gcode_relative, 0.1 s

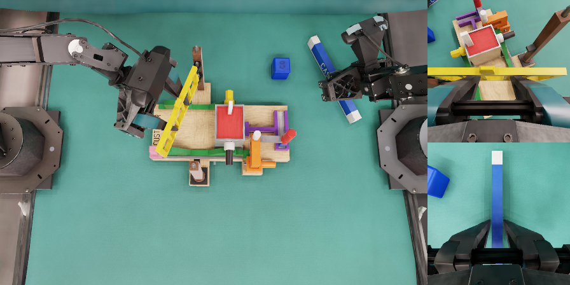R 173 -280 19, 45 19 -87, 38 -92 -1, 17. L 42 80 143, -26 -66 -71, -93 37 -1, 49. Camera -130 10 673, 22 0 -98, 0 -100 0

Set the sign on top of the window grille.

T1 G91 G1 X0.0 Y0.0 Z0.0 A0.0 B0.0 C0.0 S0.0
T2 G91 G1 X0.0 Y0.0 Z0.0 A0.0 B0.0 C0.0 S45.3
